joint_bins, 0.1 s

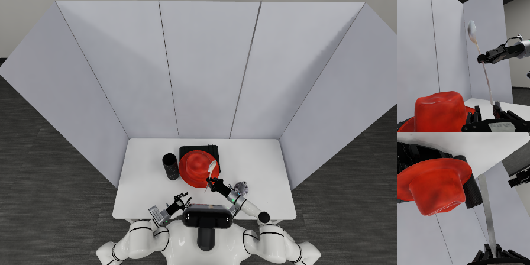R joints -12 90 -130 -120 110 10 115, 309 -22 348, 62 77 -14, -71 62 33, 12. L joints 14 -94 141 70 -1 62 -10, 243 96 243, 66 -75 4, -75 -66 -6, 29. Camera -91 26 1430, 54 1 -84, 3 -100 0

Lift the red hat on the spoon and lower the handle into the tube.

125 128 139 142 134 147 113 0 123 147 128 141 126 112 115 123
